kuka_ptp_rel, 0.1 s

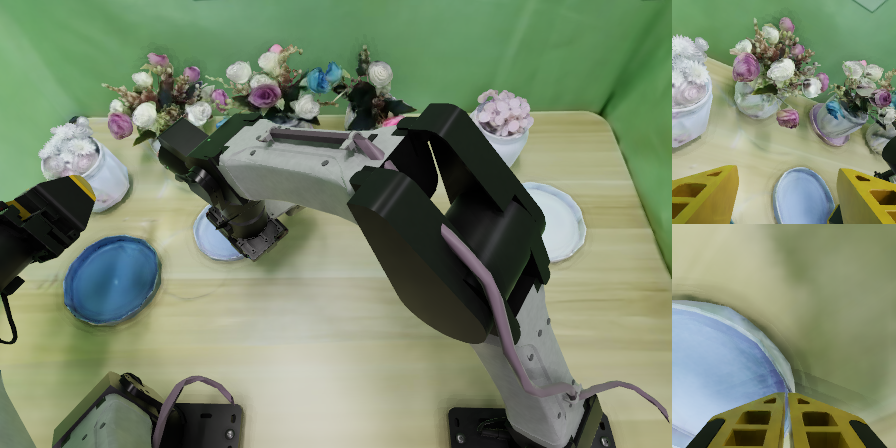R joints 55 128 98 -52 1 98, 264 144 26, 10 11 -99, -67 -73 -14, 0. L joints 55 48 30 -23 59 5, 240 326 198, 93 -17 -34, 2 -87 49, 51. Camera -5 6 584, 48 2 -88, 2 -100 -1

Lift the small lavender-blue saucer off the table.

R: PTP_REL {A1 0.11, A2 -2.24, A3 -0.27, A4 -0.40, A5 0.22, A6 0.06}
L: GRIP(51.3)
